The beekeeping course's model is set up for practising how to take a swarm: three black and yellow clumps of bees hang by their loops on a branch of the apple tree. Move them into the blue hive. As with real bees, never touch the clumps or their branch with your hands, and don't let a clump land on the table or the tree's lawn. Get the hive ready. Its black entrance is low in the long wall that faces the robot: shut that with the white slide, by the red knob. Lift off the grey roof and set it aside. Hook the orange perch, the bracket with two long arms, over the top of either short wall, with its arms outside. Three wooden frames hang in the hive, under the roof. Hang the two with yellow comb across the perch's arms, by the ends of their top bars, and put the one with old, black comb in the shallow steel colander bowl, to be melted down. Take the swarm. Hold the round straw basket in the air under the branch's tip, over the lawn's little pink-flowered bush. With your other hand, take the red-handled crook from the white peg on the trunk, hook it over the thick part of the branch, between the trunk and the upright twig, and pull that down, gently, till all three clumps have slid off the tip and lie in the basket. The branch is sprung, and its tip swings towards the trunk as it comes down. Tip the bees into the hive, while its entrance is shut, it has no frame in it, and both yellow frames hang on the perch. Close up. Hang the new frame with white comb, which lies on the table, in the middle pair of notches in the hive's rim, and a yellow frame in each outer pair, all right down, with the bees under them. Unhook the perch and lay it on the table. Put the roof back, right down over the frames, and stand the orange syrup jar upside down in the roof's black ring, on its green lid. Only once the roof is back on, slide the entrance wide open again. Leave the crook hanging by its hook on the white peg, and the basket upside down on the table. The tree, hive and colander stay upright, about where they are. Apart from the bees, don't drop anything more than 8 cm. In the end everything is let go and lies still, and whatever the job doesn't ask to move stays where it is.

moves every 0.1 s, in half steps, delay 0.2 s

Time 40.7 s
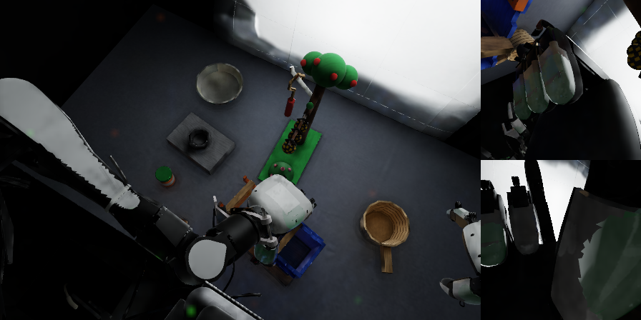C568 R593639265471591528481523405095 L523656273544581461566500575089

L501508496500500500475
L501500498500500500482
L501500498498500499486
L501500498498500499486
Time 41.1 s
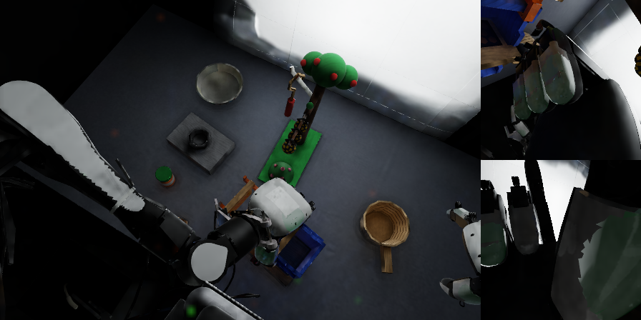C568 R593639265471591528481523405095 L523658273544581461566500575083

L500500500500500500486
L500470500
L500440500
L502418499
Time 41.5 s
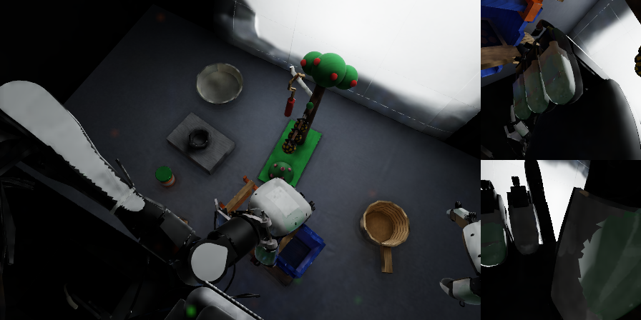C568 R593639265471591528481523405095 L523656273543581461566501575083

L502414501
L480432526504492495490
L457448548507486491490
L431458576511482497490
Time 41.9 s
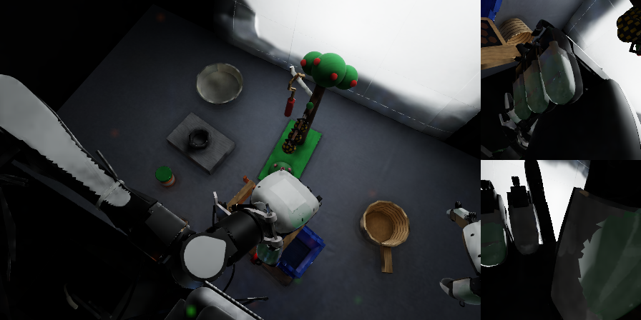C568 R593639265471591528481523405095 L523643273545581461567499575083

L414458592514480502490
L412462606513488512490
L412472614511494522490
L436474625509498519490
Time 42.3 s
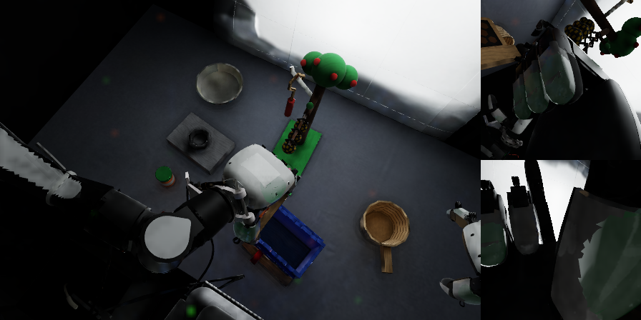C568 R593639265471591528481523405095 L510637286542586471563495578083

L454476633510502515490
L469498633517490513490
L477520626523478513490
L482542617526480518490
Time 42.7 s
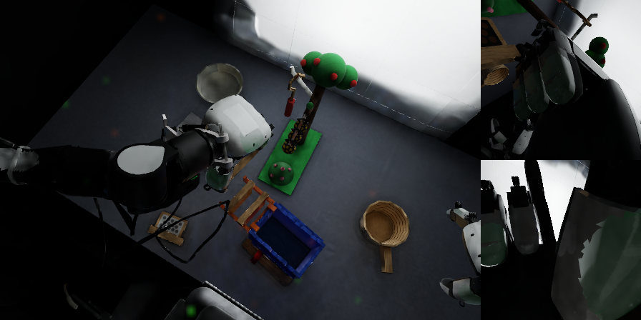C568 R593639265471591528481523405095 L500634309530593479564497577083

L493550608522482517490
L495552607516488517490
L495552607512492518490
L490550609505492518490
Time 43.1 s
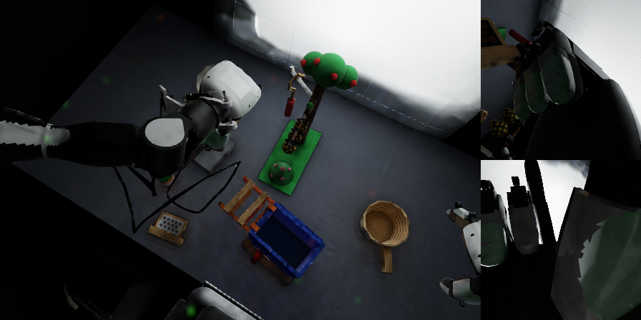C568 R593639265471591528481523405095 L495642332520598497553492584083

L486548610503494518490
L481544611500496515490
L477540612498496516490
L474530613497496512490
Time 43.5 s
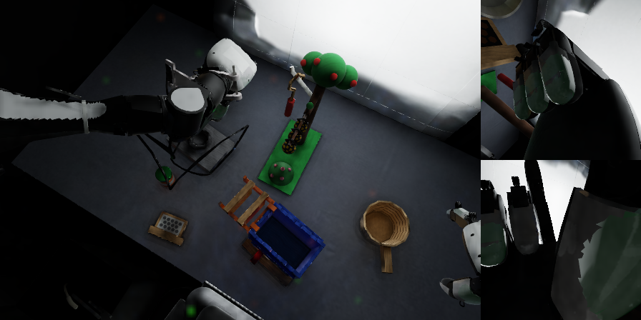C568 R593639265471591528481523405095 L491651354508600501551495586083

L475524611498496508490
L485544577
L496566543
L505566512
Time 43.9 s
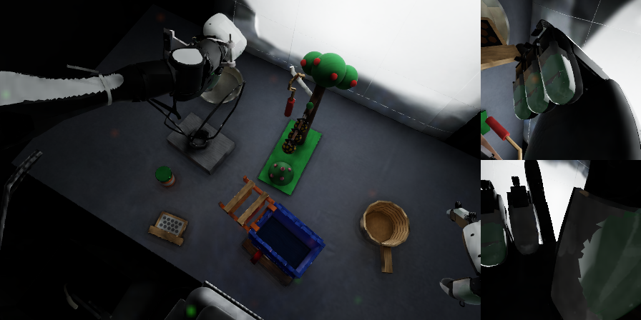C568 R593639265471591528481523405095 L484656375501600501547498588083

L513554497499506504490
L510530494
L507512496
L504502499
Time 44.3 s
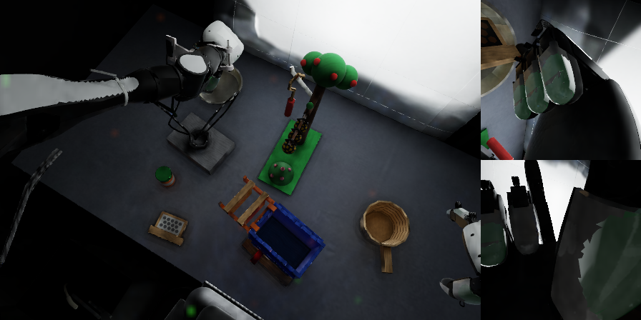C568 R593639265471591528481523405095 L485666375501600499549500587083

hold
hold
hold
hold
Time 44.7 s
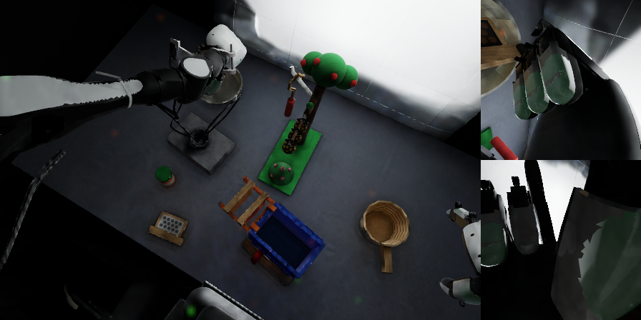C568 R593639265471591528481523405095 L486667375501600499549500587083

L500500500500500500515
L500500500500500500515
L500500500500500500512
L500500500500500500507
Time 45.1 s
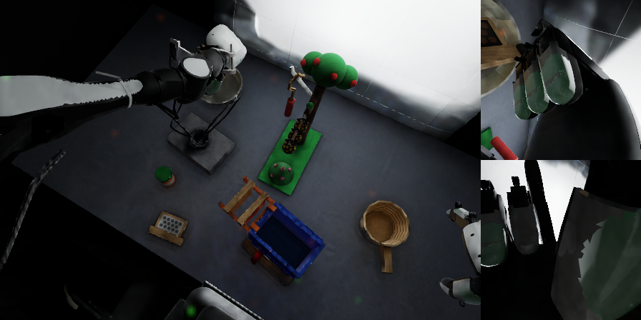C568 R593639265471591528481523405095 L486667375501600499549500587086

L500500500500500500506
L500500500500500500505
L500500500500500500505
L500472500
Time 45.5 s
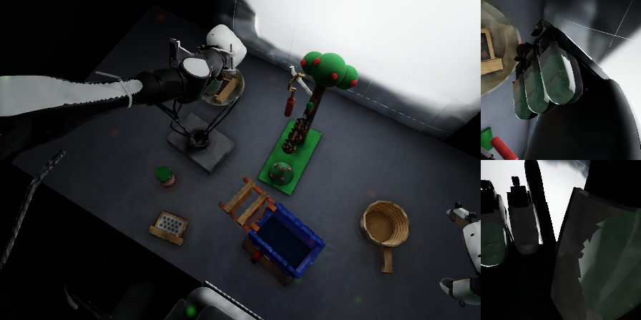C568 R593639265471591528481523405095 L486667375501600499549500587089

L498446499
L513448489499490481496
L524466480498480464500
L528484473499478460493
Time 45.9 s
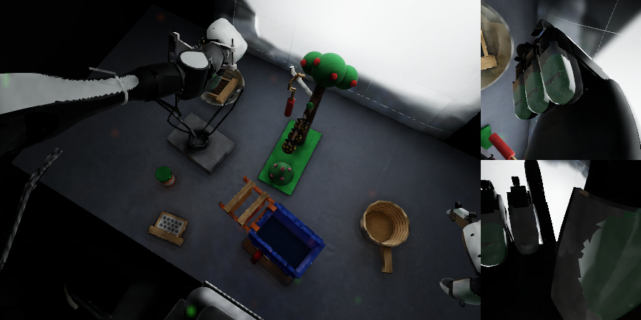C568 R593639265471591528481523405095 L487660375505600499547498588089

L532492467500476456494
L533498466499476458488
L531500465499478458490
L533502464500478456486
